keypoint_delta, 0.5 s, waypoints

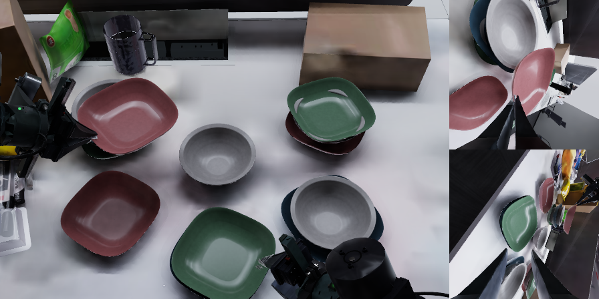R 57 617 250, -58 62 53, -43 -79 44, 40. L -220 566 455, 58 69 42, 54 -72 44, 2. Camera 708, -1 80 60, 100 2 0

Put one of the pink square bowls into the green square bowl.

R585478556535525474531558477 L620508355466496538476490538
